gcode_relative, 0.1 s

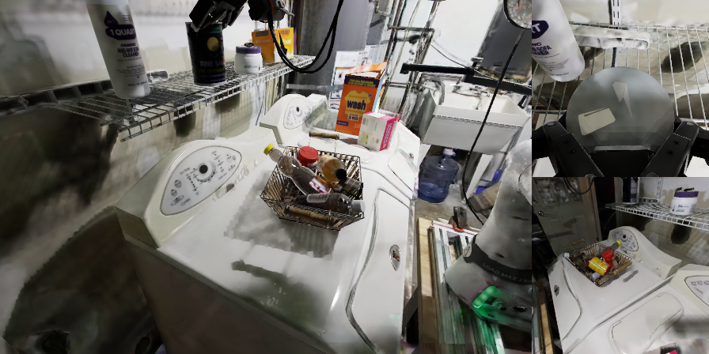R 774 58 439, 69 4 -72, 7 -100 1, 84. Camera 324 606 479, 37 -76 -53, -89 -45 3

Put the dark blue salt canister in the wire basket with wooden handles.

G91 G1 X0.1 Y0.0 Z-0.7 A0.0 B0.0 C0.0 S44.2
